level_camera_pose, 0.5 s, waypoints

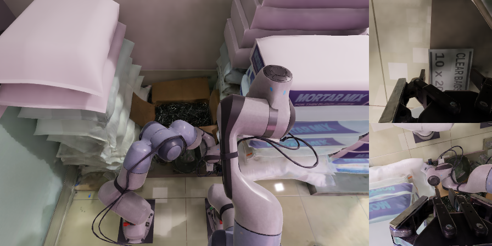R 233 658 384, 1 100 9, -99 0 15, 24. L 245 1300 466, -1 100 -3, -8 3 100, 88. Camera 1379, 1 84 54, 100 -2 0
R558665346501600509401500515024 L561825366499600497492503600088

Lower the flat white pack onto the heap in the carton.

R558665346501600509401500515025 L562824367499600499493501600088
